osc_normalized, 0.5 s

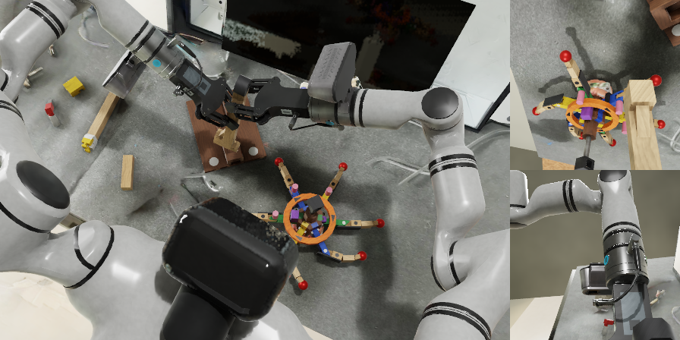R 347 173 315, -19 91 -37, 98 15 -15, 39. L 336 179 255, 4 -80 -60, 98 16 -15, 22. Camera 2 -65 1013, 32 19 -93, 51 -86 0

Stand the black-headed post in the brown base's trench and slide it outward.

[0.052, -0.244, 0.094, -0.014, 0.037, -0.035, -0.31, -0.002, 0.004, -0.004, 0.000, 0.000, 0.000, 0.99]
